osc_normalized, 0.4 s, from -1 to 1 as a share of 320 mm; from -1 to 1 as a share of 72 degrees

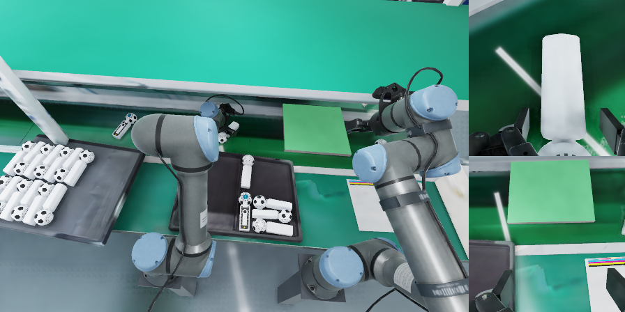R 382 -363 418, 48 1 -88, -1 -100 -1, 87. L 669 115 28, 38 -22 -90, -50 -87 0, 69. Camera -181 36 1039, 57 2 -82, 7 -100 2

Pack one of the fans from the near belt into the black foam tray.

[0.000, 0.000, 0.000, 0.000, 0.000, 0.000, -0.99, 0.002, 0.000, 0.002, 0.000, 0.000, 0.000, 0.41]
